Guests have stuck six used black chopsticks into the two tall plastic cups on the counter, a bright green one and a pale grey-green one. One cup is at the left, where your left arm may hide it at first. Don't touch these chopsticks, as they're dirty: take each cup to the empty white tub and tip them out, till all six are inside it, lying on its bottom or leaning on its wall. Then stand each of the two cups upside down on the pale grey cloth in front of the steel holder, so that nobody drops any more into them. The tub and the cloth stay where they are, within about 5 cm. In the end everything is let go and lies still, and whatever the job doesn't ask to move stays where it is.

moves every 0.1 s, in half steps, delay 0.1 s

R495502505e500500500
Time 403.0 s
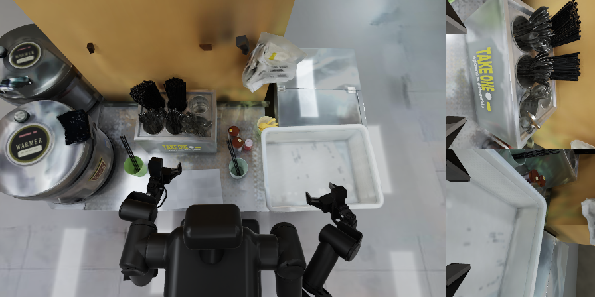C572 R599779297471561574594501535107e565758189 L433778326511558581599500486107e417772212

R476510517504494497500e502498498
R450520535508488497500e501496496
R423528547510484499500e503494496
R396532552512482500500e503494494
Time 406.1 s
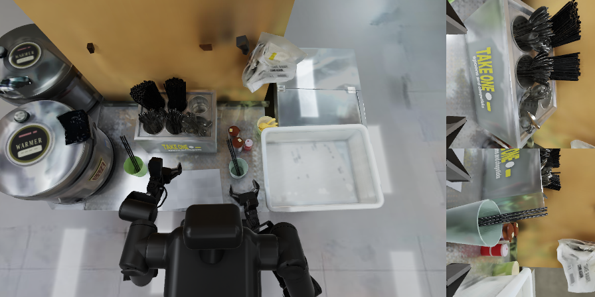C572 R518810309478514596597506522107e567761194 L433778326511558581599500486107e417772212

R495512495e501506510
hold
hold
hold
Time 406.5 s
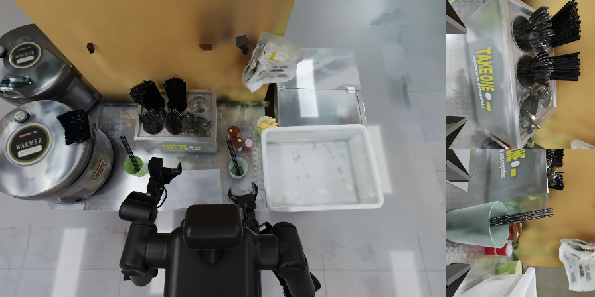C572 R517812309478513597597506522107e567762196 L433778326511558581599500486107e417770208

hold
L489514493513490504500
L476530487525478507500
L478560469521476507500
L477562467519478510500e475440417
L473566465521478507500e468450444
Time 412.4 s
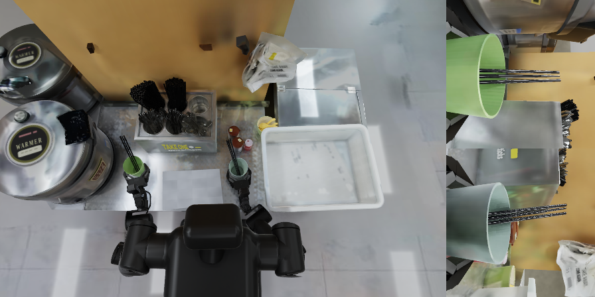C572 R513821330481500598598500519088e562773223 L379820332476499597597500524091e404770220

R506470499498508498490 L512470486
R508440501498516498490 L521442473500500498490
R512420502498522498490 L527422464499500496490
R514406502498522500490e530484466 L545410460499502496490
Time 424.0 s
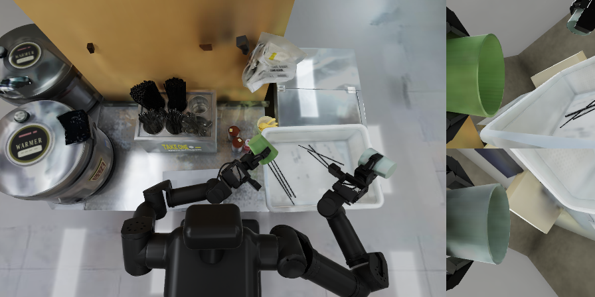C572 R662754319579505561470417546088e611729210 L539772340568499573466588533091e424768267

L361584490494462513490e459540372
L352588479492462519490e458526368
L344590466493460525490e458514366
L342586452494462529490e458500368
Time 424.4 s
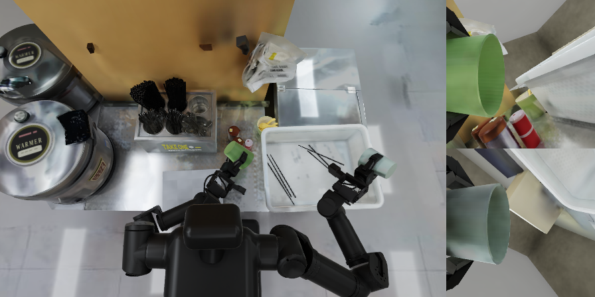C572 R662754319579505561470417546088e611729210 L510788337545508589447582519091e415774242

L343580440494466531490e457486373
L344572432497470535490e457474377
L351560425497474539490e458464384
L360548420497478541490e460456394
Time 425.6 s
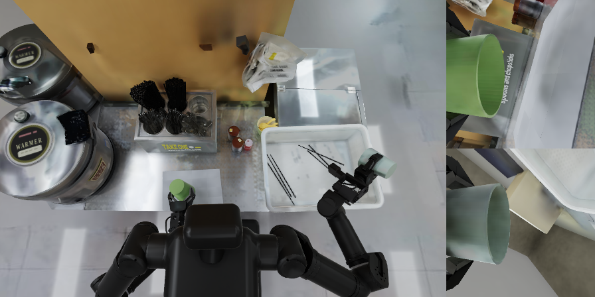C572 R662754319579505561470417546088e611729210 L444806298499521598403523494091e396752192

L482496484499500508490e492482487
L491498493e497492494
L496498499
hold
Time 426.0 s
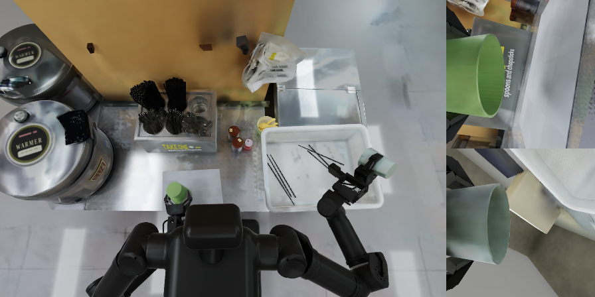C572 R662754319579505561470417546088e611730210 L442806296499521598402520494091e395750190

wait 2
R495502505500498500490e500502502
R474508520498492500490e499506504
R447518539496484501490e497512510
R417526559494476501490e498516514
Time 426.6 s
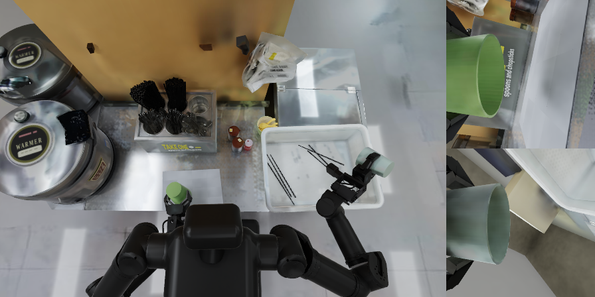C572 R657756323576506565468417546088e610731211 L441806296499521598402520494091e395749190

R389532573492468501490e496520519
R360534581490460499490e495524523
R333534583490454499490e494526527
R309532580490448497490e494528531
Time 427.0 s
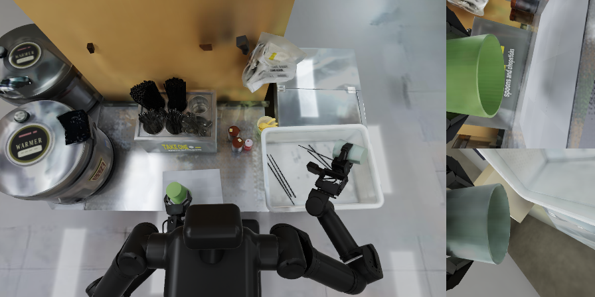C572 R629763339555512582455421542088e609735216 L441806296499521598402520494091e395749190

R288528573489444493490e493528537
R271526557489442489490e492528543
R261520540490440487490e492526547
R256516518492438483490e492524549
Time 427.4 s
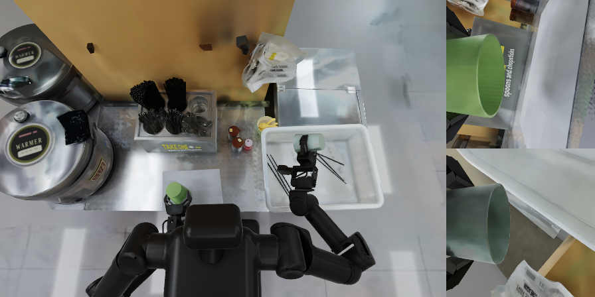C572 R582770350518517597434429525088e608741224 L441805296499521598402520494091e395749190

R259510496495436478490e493520551
R267510475497438474490e493516553
R284512454500440472490e491514554
R304512437502442469490e493508551
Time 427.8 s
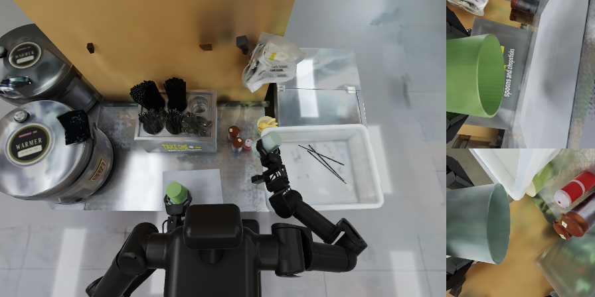C572 R534773346477521595418444493088e606744234 L441805296499521598402520494091e395749190

R327516426503444465490e495504551
R352518421507448465490e495500551
R380522419509454464490e496496547
R405524420509458464490e496494545
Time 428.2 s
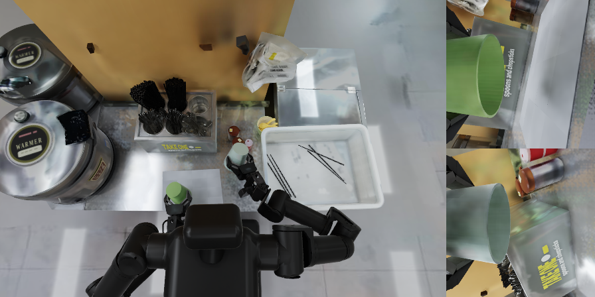C572 R503779329450528582415468459088e605745244 L441805296499521598402520494091e395749190

R425524425512462466490e497492541
R447524432512468470490e499490534
R462524443510474472490e498490531
R474520455511478476490e499490526
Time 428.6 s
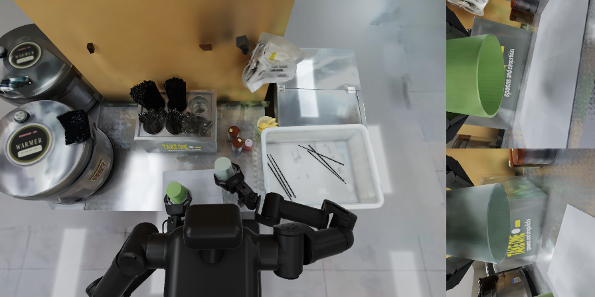C572 R491785314439535571422491438088e605743251 L441805296499521598402520494091e395749190

R481514466510482481490e499492520
R489510475508488485490e500494514
R494502487505494493490e499496510
R497500496e501498504
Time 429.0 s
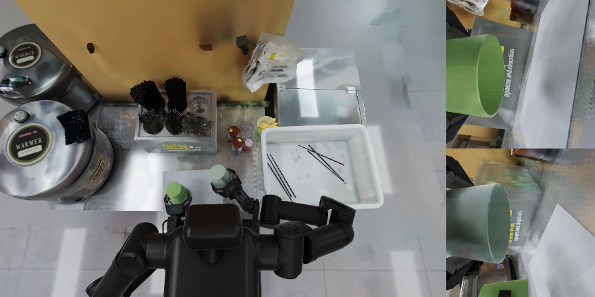C572 R489787309436538567428502431088e605742254 L441805296499521598402520494091e395749190

R498496502
R498496502
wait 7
R496510497504504501490 L498504502502502502490
R491520493507510505490 L496508503504504503490
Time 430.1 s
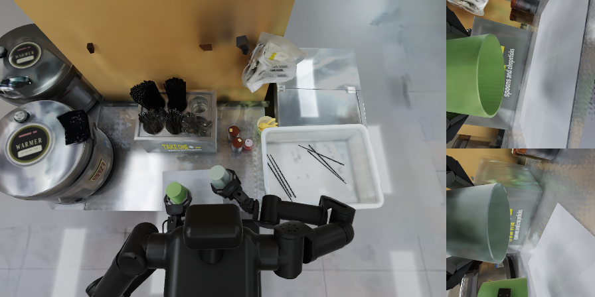C572 R489786310437536569427504432088e604743254 L441806296499521598402520495091e395750190

R490534483503514506490 L494512503505506505490
R490536483503514506490 L494512503505506505490
R490528485503508506490 L494510503505504505490
R492528487503510504490 L494510503504504503490
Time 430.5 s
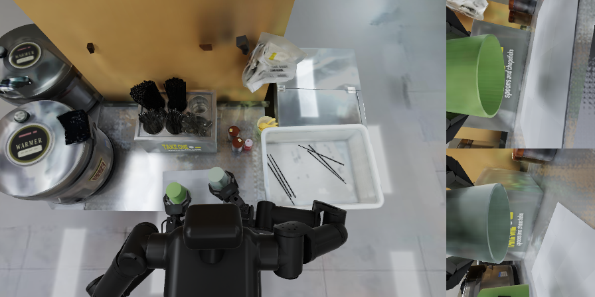C572 R487791308442530576421503438088e599750251 L440808296502517598401516499091e394751192

R492528489505512505490 L494510503504504503490
R488532483505512505490 L494512503507504505490e492508519
R490534483505514505490 L494512503507506505490e490510519
R490526485503510504490 L498512502503506504490
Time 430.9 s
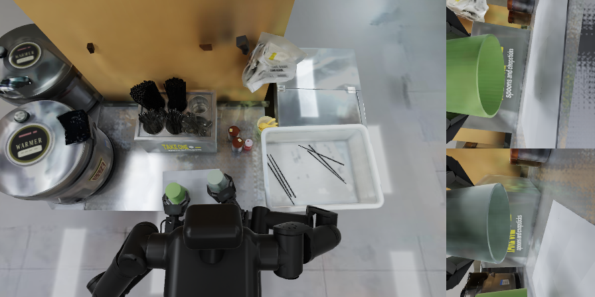C572 R485796307449523583415503447088e594756248 L439810297504513599401513503091e394752194

R490528487503510504490 L498510502503504504490
R490528489505512505490 L498510502504504503490
R488534483504512503490 L496512501506504503490
R488534485504514503490 L498512500506506503490
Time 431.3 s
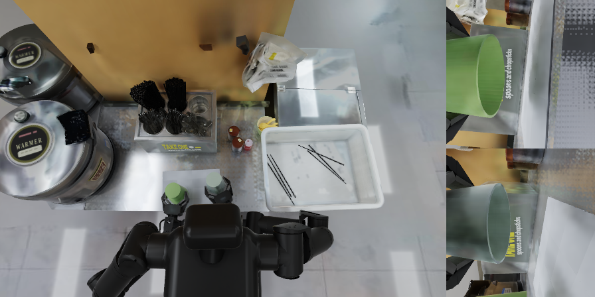C572 R483800305456518588411503455088e588761245 L438811297507510599401510506091e394753196

R490524487503510504490 L498512500503504504490
R490526487504510501490 L498510502503504504490
R491528491506514501490 L498512502504504503490e494508517
R486532488504514503490 L498514500504504503490e494510519
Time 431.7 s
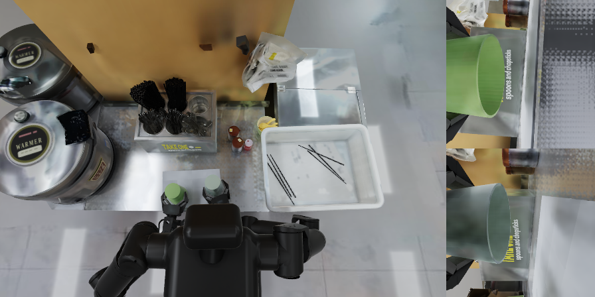C572 R481805304464513592407502464088e580766243 L437813298509507599401507509091e394755197

R489530489504514503490e454522502 L498514500504506503490
R493522493502510502490e469512512 L500508500
R489520493504508501490 L498510500502504502490
R489524493506514501490 L500510500502504502490
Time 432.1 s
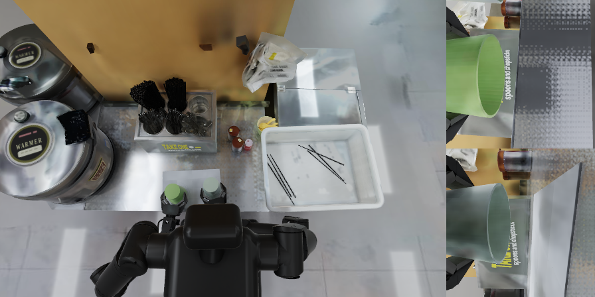C572 R480809303473509596404501473088e571770242 L436815298512505599401505512091e394756200

R487530490506516501490 L498514500503504504490
R487530490504516503490e443516508 L500512500504506503490
R493522493502508502490e465506523 L500510500
R487518494504506499490 L500510500502502502490
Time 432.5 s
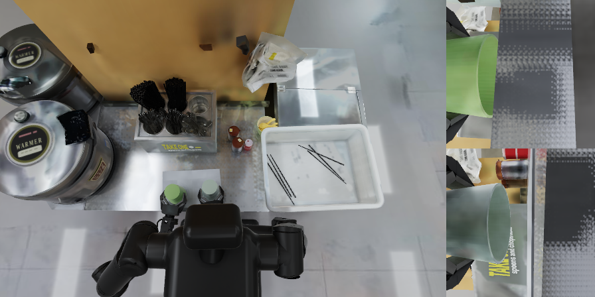C572 R477814302483505598402500483088e561774242 L435817298515503599401502515091e394758202

R491524495506514499490 L500510500504504501490
R485528490506516501490 L498512500504504501490
R489530491506516501490e428506506 L498514500504504501490
R493520495502510500490e456500516 L502510500
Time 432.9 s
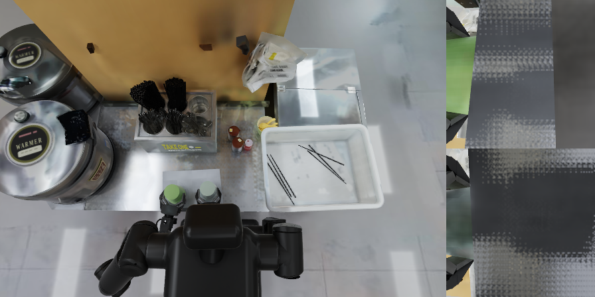C572 R476819301495500600400500495088e551775242 L434819298517500598402500517091e396759204

R492512499 L502510500e498506512
R500514498 L504512499e500506512
R499512496500498500519 L502510500498502500517
R499506496500498500519 L502504500500502500517
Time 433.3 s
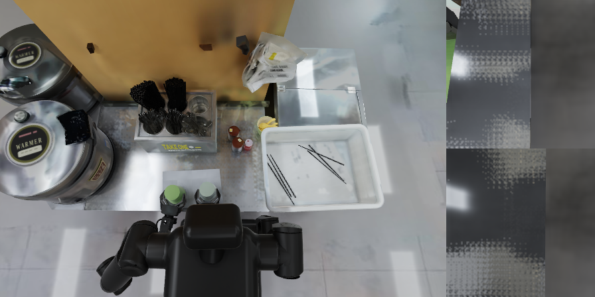C572 R475820301496499600400500496089e546775244 L434821298518500598402500518092e396761205

R497504496500498500516 L504502499500500500514
R497502496500498500505 L502504500500500500505
R497502496
R497502496
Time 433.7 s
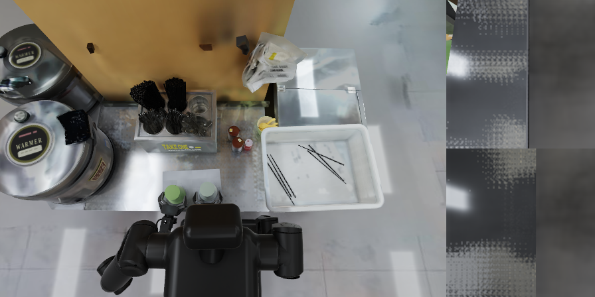C572 R475820301495499600400500495107e546775244 L434821298518499598402500518107e396761205

R497502496
R499490474498498502500 L499486478
R500476454499498506500 L494472458
R504460427492500519500 L487456429497500496500
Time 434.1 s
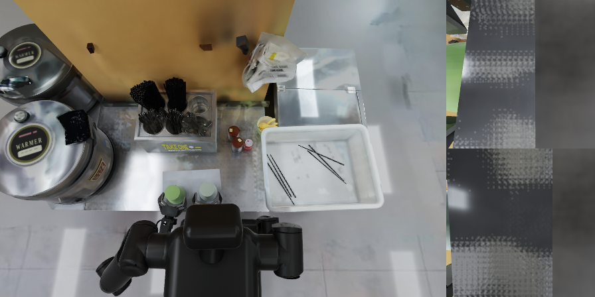C572 R475817297495499600400497495107e548775242 L434819294518499598402500518107e394758203

R506448410486500528500e544500468 L482444414497500492500
R504468437489500520500 L490466441
R501492478495500505500 L495490480
R504502499 L498498500
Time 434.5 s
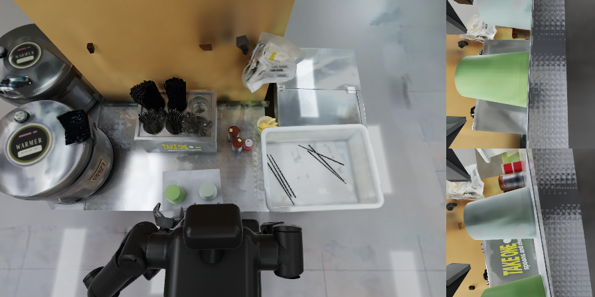C572 R475811285495504600401484495107e553775238 L432811283518500598402504518107e389751197

R504504499 L498500502
R504504499 L498500500
R504504499
R504504499
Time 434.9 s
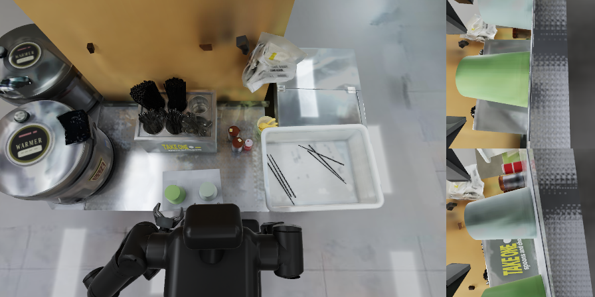C572 R475810285495505600401484496107e553775238 L432811283518500598402504518107e389751197

R504504501
R504504501
R504504499
R504504499
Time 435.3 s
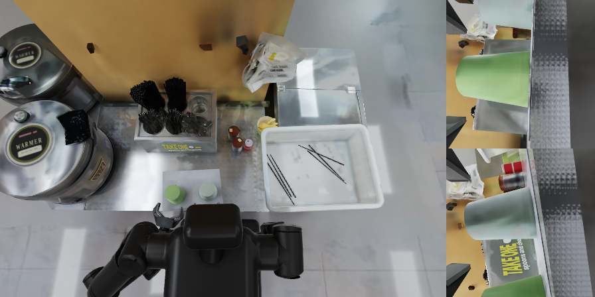C572 R475810285495505600401484496107e553775238 L432811283518500598402504518107e389751197

R504504499
R504502499
R504502499
hold
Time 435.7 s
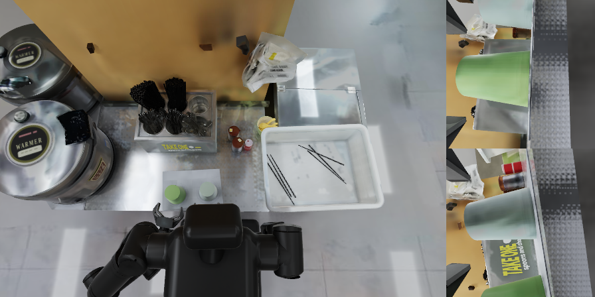C572 R475811285495505600401484496107e554775238 L432811283518500598402504518107e389751197

hold
hold
hold
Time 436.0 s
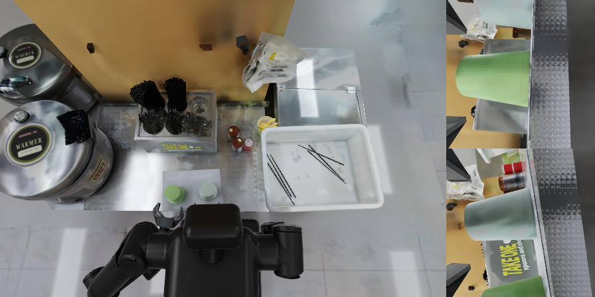C572 R475811285495505600401485496107e554775238 L432811283518500598402504518107e389751197

hold
hold
hold
hold
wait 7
done
